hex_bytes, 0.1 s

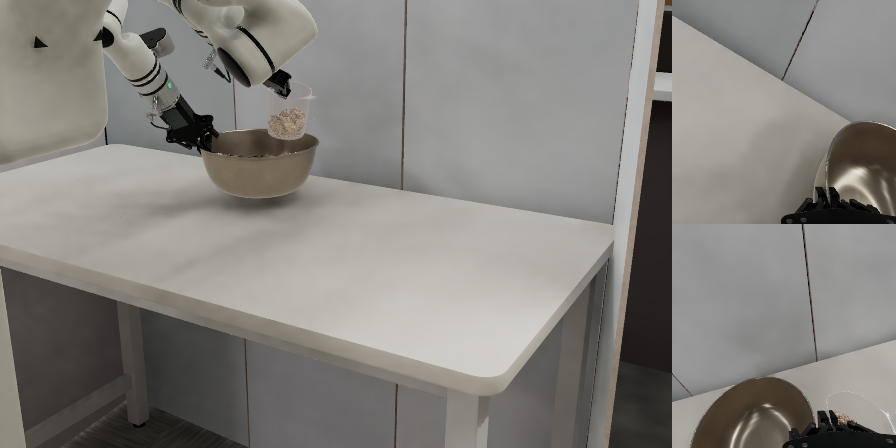R -86 216 1292, 43 61 67, 75 17 -63, 2. L -240 339 1427, 34 75 57, 94 -33 -14, 7. Camera 441, 0 32 95, 100 0 0

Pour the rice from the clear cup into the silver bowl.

7BF74F80489E8A1869FFF79E7C37A17DF7ED818FFF
